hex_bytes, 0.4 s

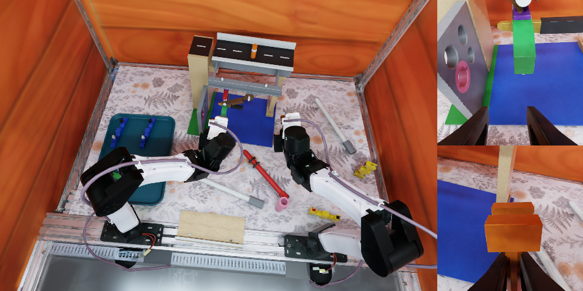R 246 784 485, 4 45 89, 99 -16 3, 12. L 8 801 489, 11 40 91, 99 6 -15, 34. Camera 940, 1 88 47, 100 -2 0

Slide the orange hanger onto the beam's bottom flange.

8C973F9096C9B43970FFF8008008008008008009EA
